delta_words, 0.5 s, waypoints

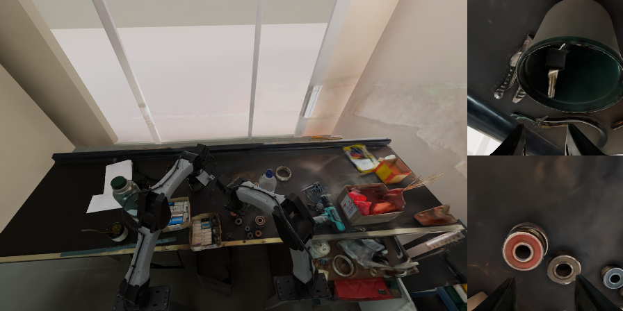R 13 832 402, 3 99 12, 90 2 -44, 39. L -223 795 599, -28 87 41, -53 22 -82, 29. Camera 907, 0 74 68, 100 0 0

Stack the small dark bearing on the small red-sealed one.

R right 34 up 17 near 59 tipaway 4 L right 0 open 1
